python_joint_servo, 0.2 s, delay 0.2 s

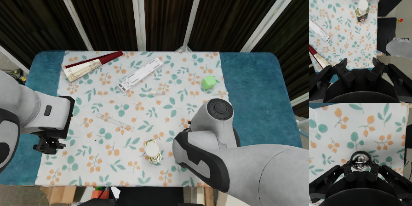R joints 14 3 -5 -157 1 159 61, 387 -190 65, -2 0 -100, -99 14 2, 59. L joints -1 -40 1 -153 -1 113 46, 336 245 312, 1 -2 -100, -100 1 -1, 85. Camera 230 -17 820, 37 0 -93, 4 -100 1
right.servo_j([0.246, 0.057, -0.085, -2.736, 0.025, 2.768, 1.061])
right.gripper.move(0.059)
left.servo_j([-0.013, -0.702, 0.011, -2.667, -0.017, 1.975, 0.795])
left.gripper.move(0.085)

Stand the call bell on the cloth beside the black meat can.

right.servo_j([0.257, -0.016, -0.065, -2.966, 0.000, 2.951, 1.115])
right.gripper.move(0.019)
